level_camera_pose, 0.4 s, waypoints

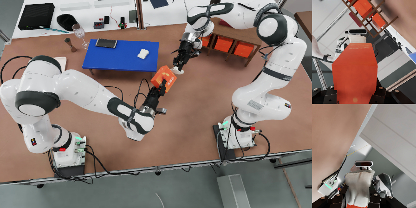R 108 862 639, -36 23 -91, 54 -74 -40, 37. L 13 850 545, 42 -9 91, -57 75 33, 50. Camera 1136, -2 90 43, 100 2 0
R527716410464523409554426460037 L503712386542491591443575533050

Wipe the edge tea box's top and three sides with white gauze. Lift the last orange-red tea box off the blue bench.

R527720405447508415546419464000 L504715384539488591452582531011
